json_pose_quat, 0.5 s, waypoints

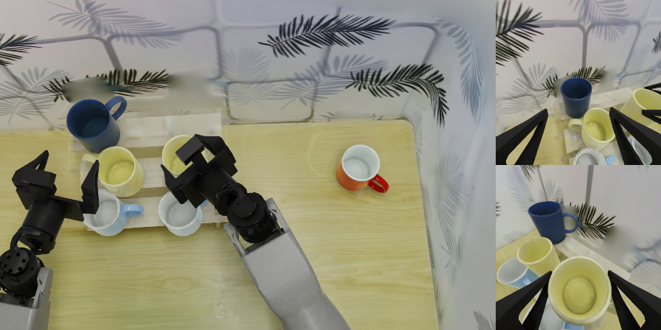R 563 73 241, 68 57 -45, 64 -77 0, 81. L 542 262 299, 92 -26 -30, -27 -96 1, 89. Camera 252 -27 1292, 26 -2 -96, -5 -100 0
{"right": {"position": [0.563, 0.073, 0.241], "rotation": [0.179, -0.800, -0.291, -0.493], "gripper": 0.081}, "left": {"position": [0.542, 0.262, 0.299], "rotation": [0.082, 0.799, -0.107, 0.586], "gripper": 0.089}}

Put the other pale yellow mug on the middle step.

{"right": {"position": [0.564, 0.085, 0.214], "rotation": [0.178, -0.802, -0.290, -0.491], "gripper": 0.065}, "left": {"gripper": 0.090}}
